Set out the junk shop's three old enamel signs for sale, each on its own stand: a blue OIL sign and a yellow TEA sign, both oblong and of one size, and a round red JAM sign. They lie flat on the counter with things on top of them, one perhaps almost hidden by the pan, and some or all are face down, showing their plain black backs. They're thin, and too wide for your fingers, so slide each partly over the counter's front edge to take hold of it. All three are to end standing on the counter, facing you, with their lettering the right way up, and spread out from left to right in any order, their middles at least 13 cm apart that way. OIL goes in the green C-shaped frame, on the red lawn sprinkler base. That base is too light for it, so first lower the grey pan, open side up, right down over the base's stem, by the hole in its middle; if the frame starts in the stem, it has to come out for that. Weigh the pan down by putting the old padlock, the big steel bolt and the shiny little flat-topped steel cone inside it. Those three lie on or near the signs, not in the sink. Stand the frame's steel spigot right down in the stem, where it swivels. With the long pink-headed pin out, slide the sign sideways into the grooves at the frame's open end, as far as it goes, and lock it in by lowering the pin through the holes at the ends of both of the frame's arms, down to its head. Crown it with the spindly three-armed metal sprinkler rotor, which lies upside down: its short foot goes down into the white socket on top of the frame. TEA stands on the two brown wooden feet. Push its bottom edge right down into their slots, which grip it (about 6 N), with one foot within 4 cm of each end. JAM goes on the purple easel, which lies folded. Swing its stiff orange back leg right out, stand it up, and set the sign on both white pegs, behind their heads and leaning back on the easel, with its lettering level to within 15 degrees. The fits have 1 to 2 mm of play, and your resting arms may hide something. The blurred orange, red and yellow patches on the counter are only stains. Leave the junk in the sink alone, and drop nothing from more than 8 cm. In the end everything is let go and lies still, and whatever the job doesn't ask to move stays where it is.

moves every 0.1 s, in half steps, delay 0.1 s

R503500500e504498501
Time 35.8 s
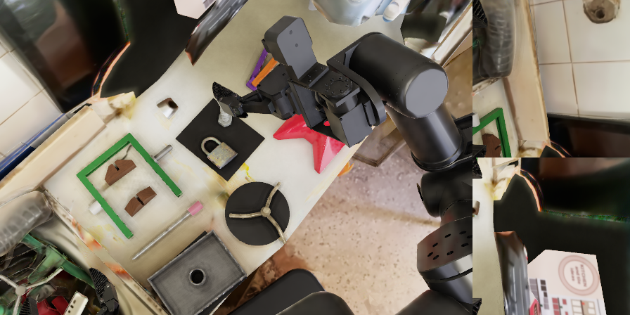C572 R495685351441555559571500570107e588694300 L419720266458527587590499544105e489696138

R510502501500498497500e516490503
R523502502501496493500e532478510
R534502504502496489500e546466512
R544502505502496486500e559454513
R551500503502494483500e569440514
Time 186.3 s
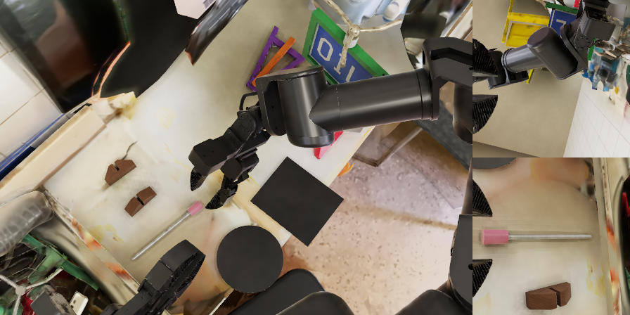C572 R479749308455581463437500577042e585662321 L484667271563492578476403510019e456703148

hold
R494510497
R488520492
R487524488
R492518490
R492518490
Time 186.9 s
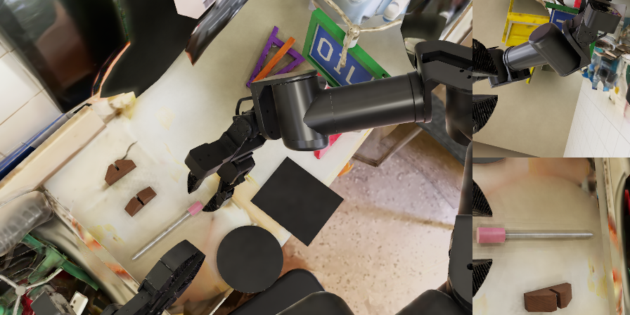C572 R477753306455582464437500577042e583665321 L484667271563492578476403510019e456703148

R490522491
R488526486
R488526486
R489522488
R497514492501500499460
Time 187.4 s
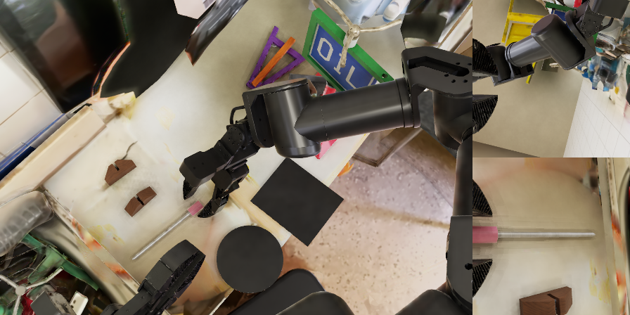C572 R475758304455582464437500577042e580667321 L484667271563492578476403510019e456703148

R500506497501500499460
R500500497500500500466
R498500496500500500483
R500500497500500500483
R500500497500500500483
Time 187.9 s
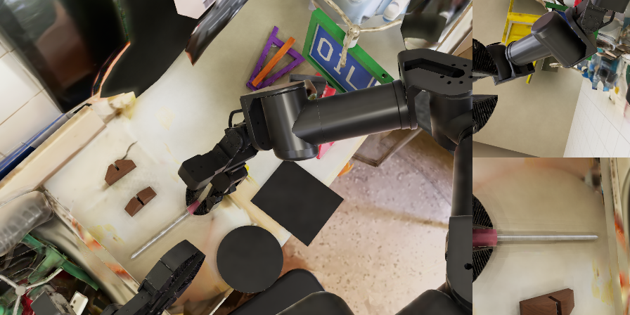C572 R475759304455582464437500578017e580667321 L484667271563492578476403510019e456703148

R500454497
R500410497
R493426505
R495470506
hold
hold
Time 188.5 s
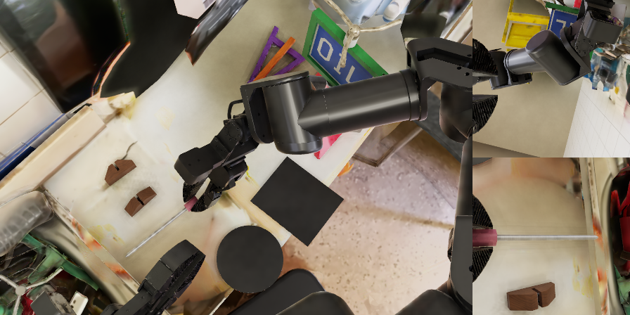C572 R474747304455582464437500578017e583661322 L484667271563492578476403510019e456703148

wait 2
R498484511500500503490e507494501
R491438540504498514490e527478500
R484370577513496528490e554456497
R493308607522494539490e579436490
R511258613532490545490e598424478
R541230604543488547490e610420459
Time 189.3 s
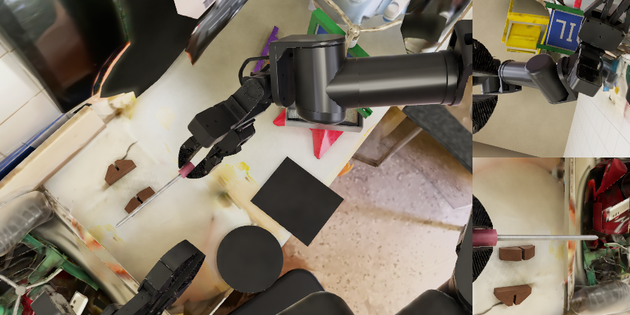C572 R475713321439573470435475572017e596652319 L484667271563492578476403510019e456703148

R569222579553484543490e615424442
R594238548561480534490e610434427
R610270519566482525490e602446414
R613312497564486515490e590462409
R604358484558490507490e571476416
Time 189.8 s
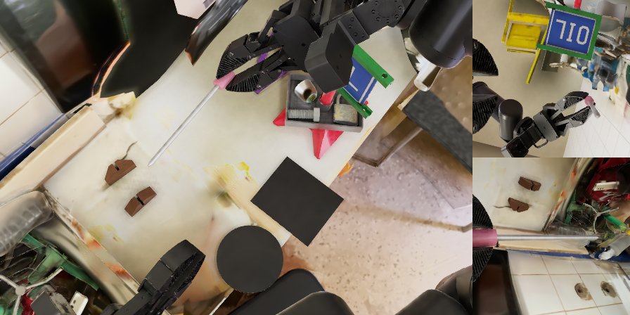C572 R498654331424565493438431536017e621637304 L484667271563492578476403510019e456703148

R581402482547494502490e552484431
R550450486528496499490e529492456
R519482493511498499490e510498482
R504494498
hold
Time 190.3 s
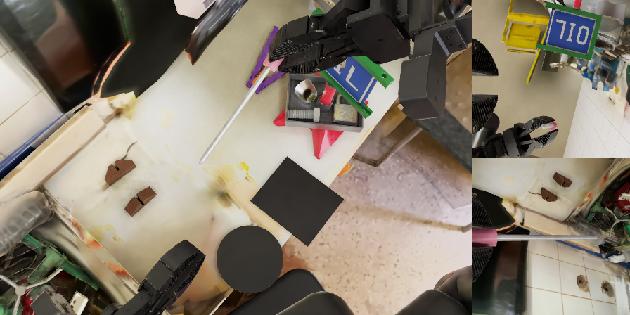C572 R510641328424564505437424518017e630634292 L484667271563492578476403510019e456703148

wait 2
R503496503504500501490e501500499
R509490508516498501490e504500493
R518484510528494499490e508498485
R528478514540492498490e512498478
R539476519549492493490e516500471
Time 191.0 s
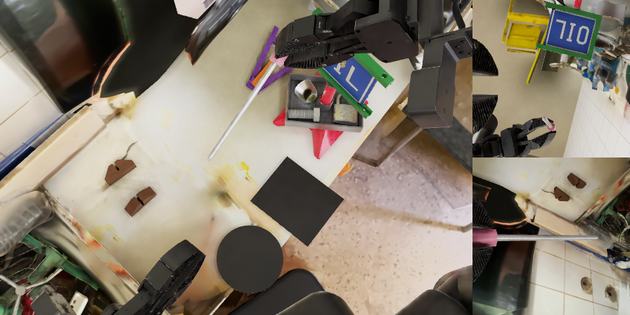C572 R513638329424563514436423501017e631634289 L484667271563492578476403510019e456703148

R551478522556490489490e517500467
R563482522561490483490e518500462
R575490527561492477490e519502458
R584498530561494471490e519504458
R591506534556496467490e516506458
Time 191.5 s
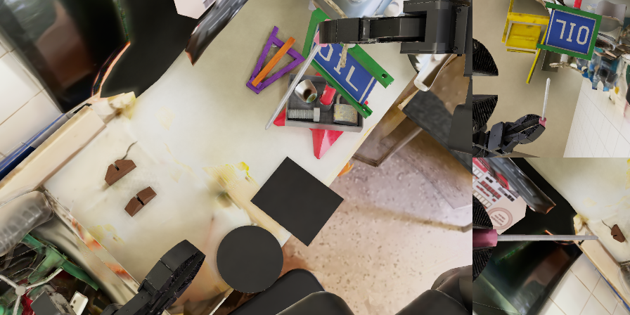C572 R530636336434562542425448458017e636634280 L484667271563492578476403510019e456703148

R598510535549500464490e515506460
R601510535542502463490e512506463
R595510532535504464490e511506467
R586508527527506470490e509506473
R567506518520506478490e506506478
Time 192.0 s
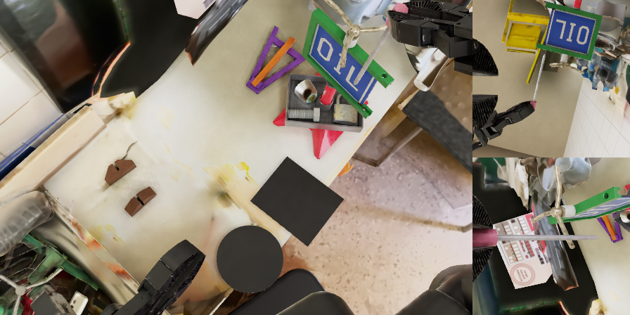C572 R554640344455561565415492448017e639636272 L484667271563492578476403510019e456703148

R542500511512504487490e504504487
R516500503504500496490e501500496
hold
hold
hold
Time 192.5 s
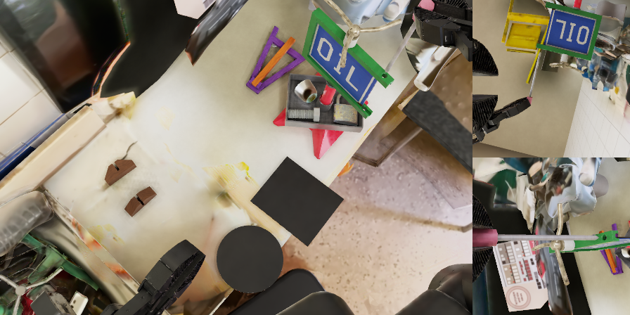C572 R559640345459560569414500449018e639637269 L484667271563492578476403510019e456703148

hold
R499504501
R497508500500500497490
R499510499
R499510499
R499506499
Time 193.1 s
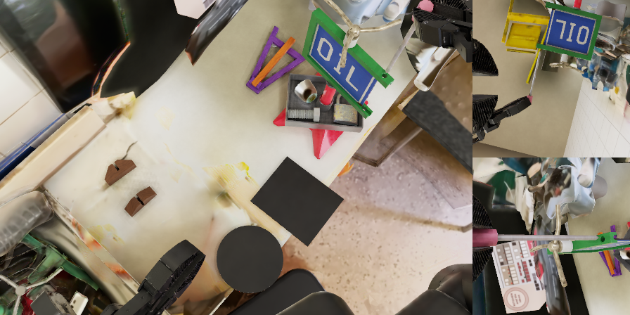C572 R559642345460561569414501449018e639637269 L484667271563492578476403510019e456703148

R499502499
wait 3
R496502499
R496504499
R499502499
hold
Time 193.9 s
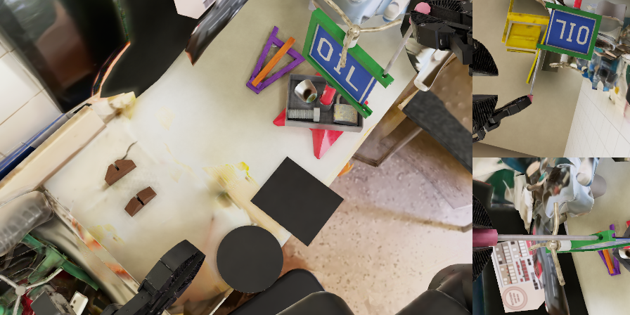C572 R559642345460561569414501449018e640637269 L484667271563492578476403510019e456703148

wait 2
R501502499503500500490
hold
R501506499
R500508500
R500508500
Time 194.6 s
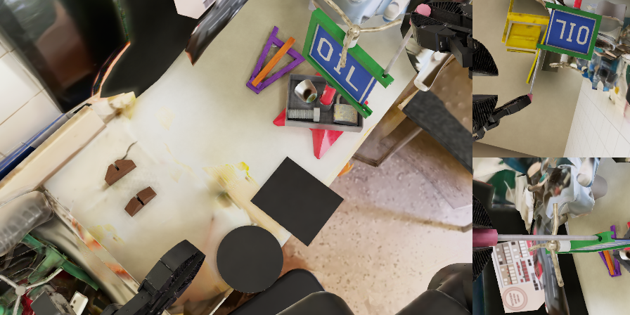C572 R559643345460560569414501449018e640638268 L484667271563492578476403510019e456703148

R499508501
R500510500
R500510500
R500508500
R500508500
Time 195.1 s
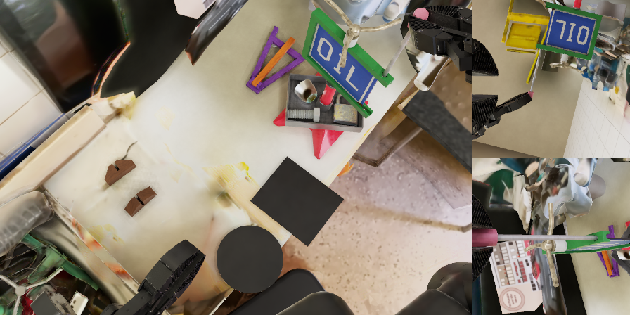C572 R559645345460560569414501449018e640639267 L484667271563492578476403510019e456703148

R500508500
R500506500
hold
hold
hold
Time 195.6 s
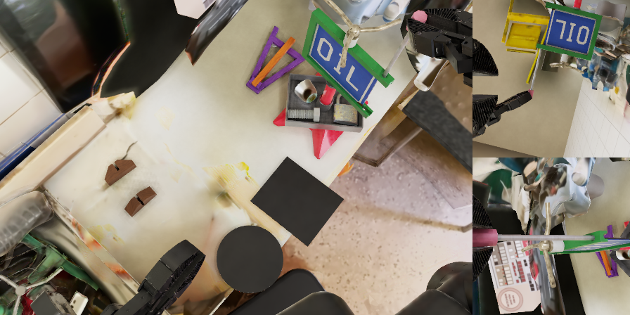C572 R559646345460560569414501449018e640640266 L484667271563492578476403510019e456703148

R499512501
R499524501
R499530499
R500530497
R500530497
R500530500
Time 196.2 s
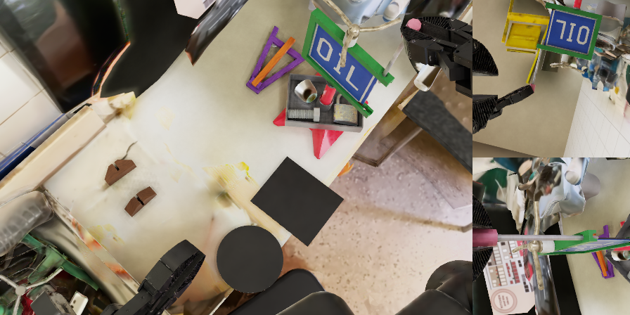C572 R559653345460560570414502449018e641644263 L484667271563492578476403510019e456703148

R499530499
R499530499
R499530499
R499530499
R500530497
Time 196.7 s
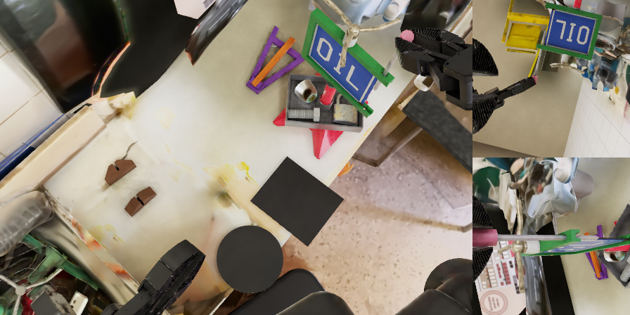C572 R559660345460560570414502449018e641648260 L484667271563492578476403510019e456703148

R500530497
R499528499
R499524499
R499522499
R499520499
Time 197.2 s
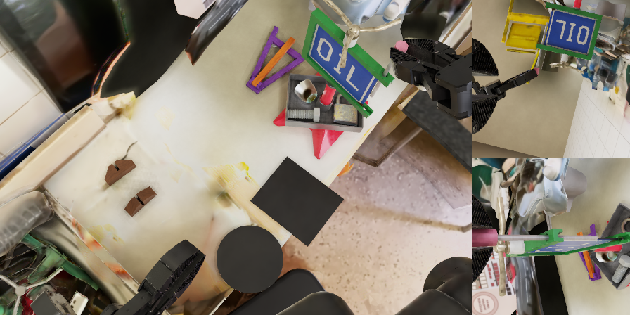C572 R559667345460560570414502449018e640652258 L484667271563492578476403510019e456703148

R499514499
R499512499
R499514499
R499514499
R499512499
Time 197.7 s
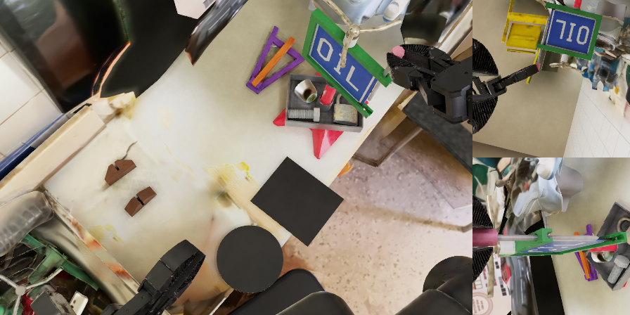C572 R559670345460560570414502449018e640654256 L484667271563492578476403510019e456703148

R500510500
R500510500
R499510499
R499512499
R499510499
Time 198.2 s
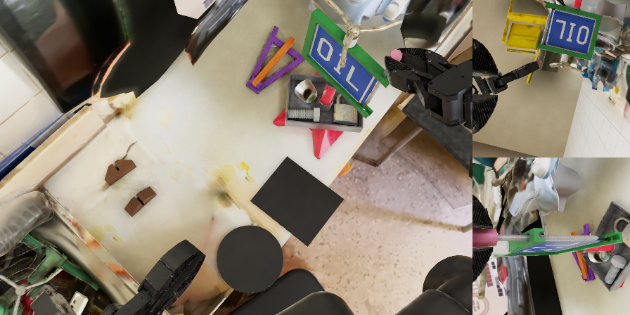C572 R559673345460560570414502449018e640656255 L484667271563492578476403510019e456703148

R499510499
R500510500
R500510500
R499510499
R499510499
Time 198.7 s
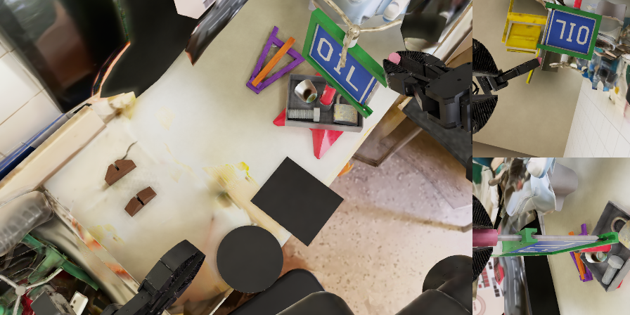C572 R559675345460560570414502449018e640657254 L484667271563492578476403510019e456703148

R499506499
hold
hold
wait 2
R500504500
R501508501
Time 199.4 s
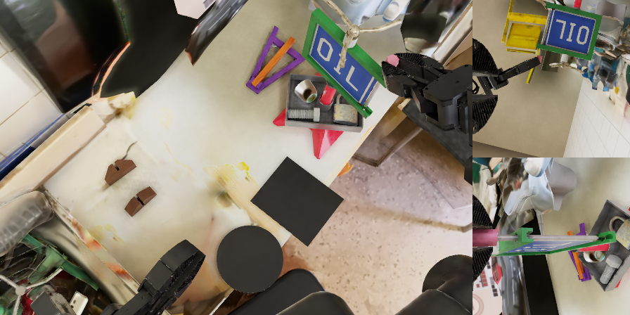C572 R559676345460560570414502449018e639658253 L484667271563492578476403510019e456703148

R500508500
R500508500
R500508500
R500510500
R499508499
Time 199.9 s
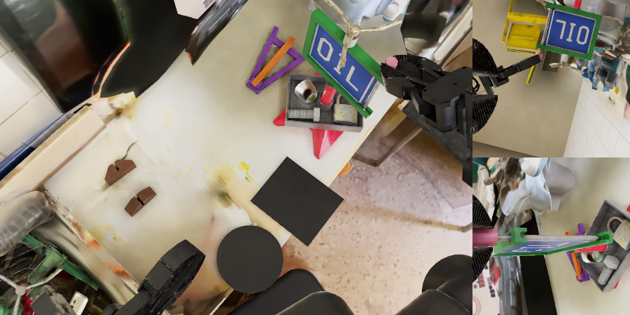C572 R559678345460560570414502449018e639659253 L484667271563492578476403510019e456703148

R499508499
R500508500
R500510500
R500508500
R500506500
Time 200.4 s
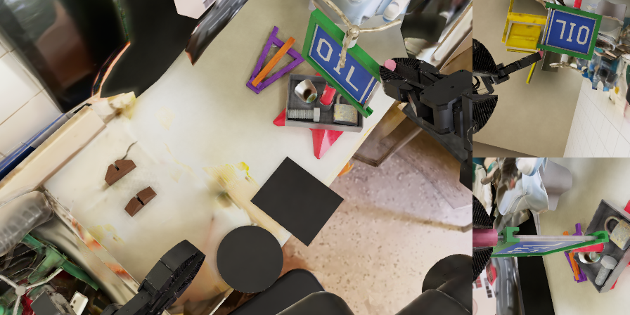C572 R559680345460560570414502449018e639660252 L484667271563492578476403510019e456703148

R500508500
R500510500
R499508499
hold
R500500500
